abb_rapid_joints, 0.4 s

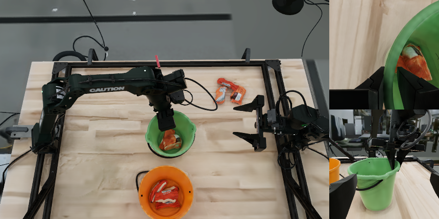R joints -2 0 2 -1 3 -3, 24 -217 205, 10 99 1, 99 -10 3, 80. L joints 14 118 102 -58 8 2, 79 0 129, -9 -31 -95, -98 -15 14, 11. Camera -288 21 1040, 39 0 -92, -1 -100 0
T_ROB_R: MoveAbsJ [-2.4,0.0,1.7,-0.9,3.2,-2.7], vmax, fine, tool0;
T_ROB_R: g_MoveTo 79.8;
T_ROB_L: MoveAbsJ [13.8,118.4,102.1,-57.7,8.3,1.7], vmax, fine, tool0;
T_ROB_L: g_MoveTo 10.9;

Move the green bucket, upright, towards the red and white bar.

T_ROB_L: MoveAbsJ [13.3,119.6,102.6,-56.0,7.8,1.3], vmax, fine, tool0;
T_ROB_L: g_MoveTo 0.0;
